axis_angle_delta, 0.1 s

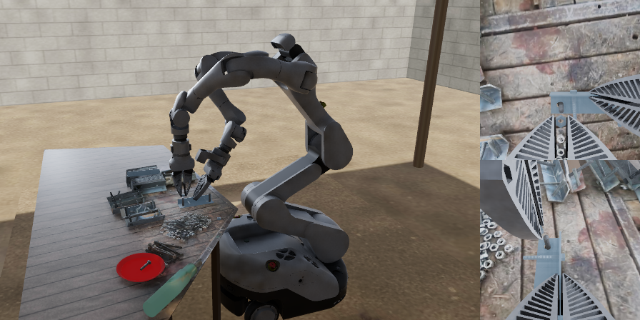R 437 46 30, 55 2 -84, 3 -100 0, 3. L 499 81 73, 0 0 -100, -100 -3 0, 14. Base. Camera 841 1793 854, -31 -89 -34, -94 33 0

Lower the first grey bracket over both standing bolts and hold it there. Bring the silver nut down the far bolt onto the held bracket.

right position: 0.0 0.0 0.0; rotation: 0.27 -0.56 -0.79 0.1; gripper: 0.0
left position: -0.1 -0.2 -0.1; gripper: 0.0
base: 0.0 0.0 0.0
